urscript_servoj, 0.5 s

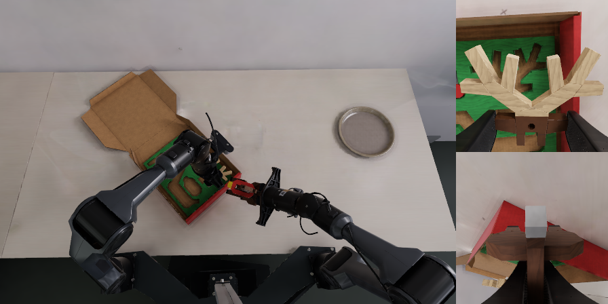R joints 27 75 -27 56 16 90, 210 -91 112, 36 55 -76, -92 33 -20, 10. L joints -41 109 -79 -7 63 16, 275 43 115, 1 -9 -100, -80 -60 4, 57. Camera 7 -11 956, 37 -1 -93, -2 -100 0
servoj([0.4790, 1.3020, -0.4674, 0.9806, 0.2806, 1.5770]) # right
rq_move(230) # right
servoj([-0.7190, 1.9005, -1.3847, -0.1233, 1.0934, 0.2743]) # left
rq_move(109) # left

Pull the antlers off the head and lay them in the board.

servoj([0.5862, 1.3164, -0.4148, 1.0906, -0.1914, 1.6266]) # right
rq_move(255) # right
servoj([-0.7024, 2.0554, -1.3531, -0.0494, 0.9890, 0.1908]) # left
rq_move(212) # left
